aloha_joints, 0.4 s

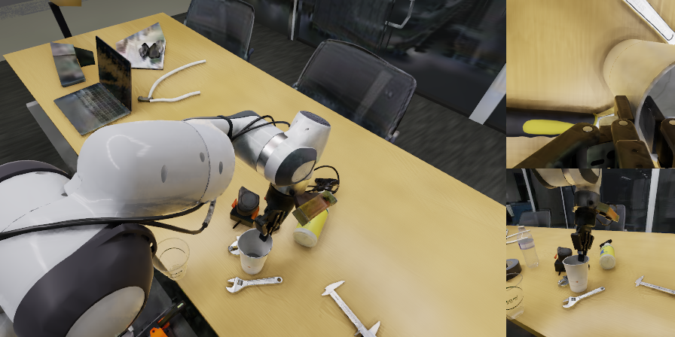R joints 19 8 -12 -117 3 103 -89, 466 68 98, -37 -3 -93, -93 -7 37, 9. Camera 182 -212 805, 43 51 -75, 76 -65 0
[0.337, 0.141, -0.212, -2.034, 0.050, 1.796, -1.552, 0.11]

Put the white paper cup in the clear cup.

[0.341, 0.055, -0.210, -2.107, 0.031, 1.800, -1.534, 0.12]
